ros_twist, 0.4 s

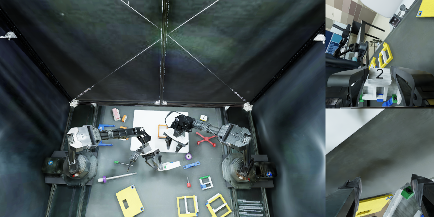R 100 -70 74, -58 12 -81, -57 -77 29, 45. L -14 7 148, -82 -45 -34, 9 48 -87, 42. Camera -177 10 1254, 42 -2 -91, 2 -100 3

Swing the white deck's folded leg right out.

right_twist: {linear: {x: 0.001, y: 0.044, z: 0.103}, angular: {x: -0.44, y: 1.11, z: -0.38}}
right_gripper: {position: 0.045}
left_twist: {linear: {x: 0.000, y: 0.000, z: 0.002}, angular: {x: 0.00, y: 0.00, z: 0.00}}
left_gripper: {position: 0.000}
